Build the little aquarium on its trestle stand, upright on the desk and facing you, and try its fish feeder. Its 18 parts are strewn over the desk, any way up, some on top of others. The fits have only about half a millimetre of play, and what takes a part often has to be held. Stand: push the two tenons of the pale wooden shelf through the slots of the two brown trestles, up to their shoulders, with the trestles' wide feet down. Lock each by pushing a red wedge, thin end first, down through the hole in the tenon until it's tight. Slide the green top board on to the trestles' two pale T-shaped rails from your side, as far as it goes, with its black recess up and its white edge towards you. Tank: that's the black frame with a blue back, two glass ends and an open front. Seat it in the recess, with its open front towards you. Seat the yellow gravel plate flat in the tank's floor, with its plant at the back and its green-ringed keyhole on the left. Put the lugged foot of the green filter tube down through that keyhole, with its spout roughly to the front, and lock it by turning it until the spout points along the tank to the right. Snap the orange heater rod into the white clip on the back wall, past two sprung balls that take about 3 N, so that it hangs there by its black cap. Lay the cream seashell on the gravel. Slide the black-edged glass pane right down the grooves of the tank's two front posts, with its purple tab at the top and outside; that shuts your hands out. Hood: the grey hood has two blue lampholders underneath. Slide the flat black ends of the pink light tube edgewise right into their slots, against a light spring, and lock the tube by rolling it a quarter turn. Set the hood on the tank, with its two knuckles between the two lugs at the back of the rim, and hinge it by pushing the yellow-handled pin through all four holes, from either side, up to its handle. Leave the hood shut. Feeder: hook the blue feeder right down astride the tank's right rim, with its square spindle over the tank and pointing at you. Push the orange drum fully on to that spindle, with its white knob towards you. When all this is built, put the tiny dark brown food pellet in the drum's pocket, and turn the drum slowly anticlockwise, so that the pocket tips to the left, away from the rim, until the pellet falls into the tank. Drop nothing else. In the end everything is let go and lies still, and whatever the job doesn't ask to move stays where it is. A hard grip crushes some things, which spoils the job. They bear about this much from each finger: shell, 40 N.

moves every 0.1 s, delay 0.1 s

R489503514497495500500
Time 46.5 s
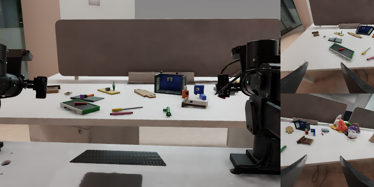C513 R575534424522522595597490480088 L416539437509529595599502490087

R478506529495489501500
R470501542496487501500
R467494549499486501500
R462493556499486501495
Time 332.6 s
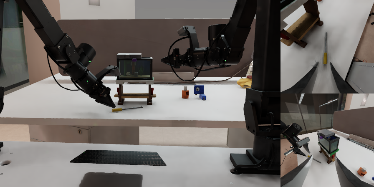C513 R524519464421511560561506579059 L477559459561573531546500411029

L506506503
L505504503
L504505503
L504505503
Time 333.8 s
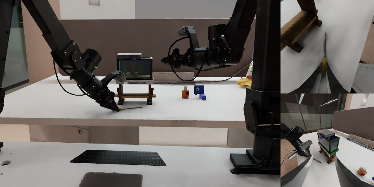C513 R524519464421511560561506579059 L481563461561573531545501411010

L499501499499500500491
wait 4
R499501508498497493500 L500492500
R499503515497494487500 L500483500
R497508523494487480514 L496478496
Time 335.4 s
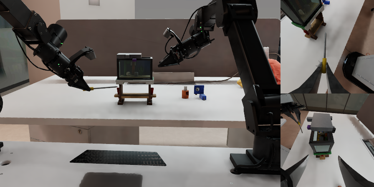C513 R518526489414551510510497599077 L456540454560570538539516409010

R491501494497494502500 L473459546525526507491
R494499495498497502500 L484465551521523505491
R495498496498498502500 L492468556518521504491
R497498496498499502500 L503477555511515502491
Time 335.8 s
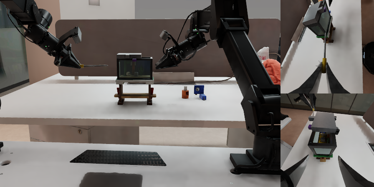C513 R515528489414551503503498600077 L446523478567563539509546412010

R498497496 L511484550506510501491
R499497496 L513490542502506500491
R499495497 L514492536500505499491
R499495497 L513495524499504499491
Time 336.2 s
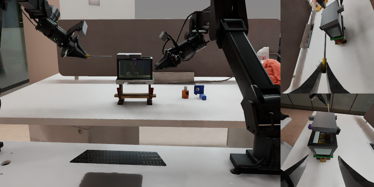C513 R515528489414551503503499600077 L450519497569562537501550414010

R499495496 L511498515500503499491
R499497497 L510500505500503499491
R499498498 L509502501
R500497499 L507501499
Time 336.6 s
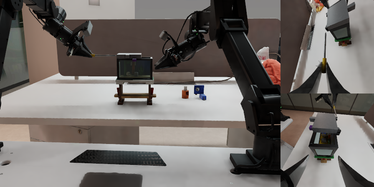C513 R515528488413549502502500600077 L453519501570562535499550413010

R500498499 L506500499
R500498500 L504500500
L503500500
L502499500
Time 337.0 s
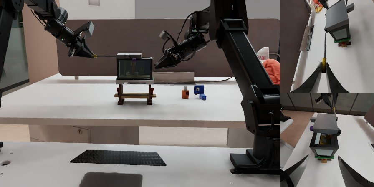C513 R515527488413549502502500600077 L454520501571562535499550413010

hold
hold
hold
hold
hold
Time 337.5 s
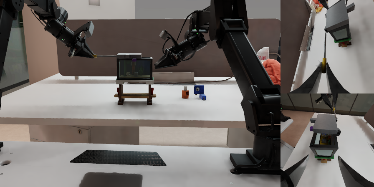C513 R515527488413549502502500600077 L454520501571561535499550414010

hold
hold
hold
R497502500
R494504500
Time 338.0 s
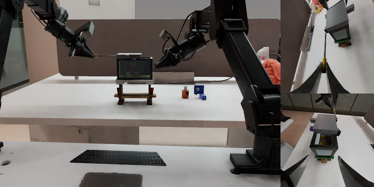C513 R515527488413549502502500600077 L454520501571561535499550414010

R493505501
R492504501
R495502501
R495502501
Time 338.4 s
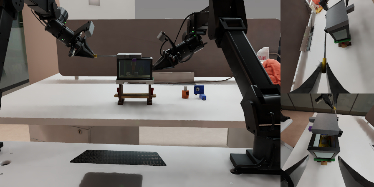C513 R512529488413549501502500600077 L454520501571561535499550414010

R494503501
R495503502
R497503501
R499503501
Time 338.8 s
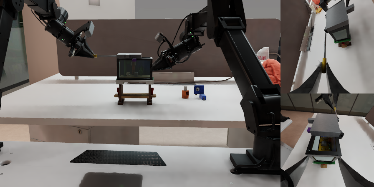C513 R510530488413549501502500600077 L454520501571561535499550414010

R500502501500501499460
R500501501500501499460
R501501501500501499460
R501501501500501499460
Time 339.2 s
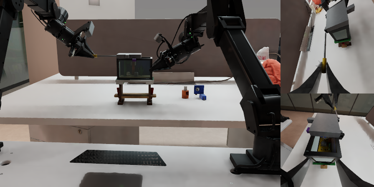C513 R510530488413548502502500600064 L454520501571561535499550414010

R501501501500500499460
hold
hold
hold
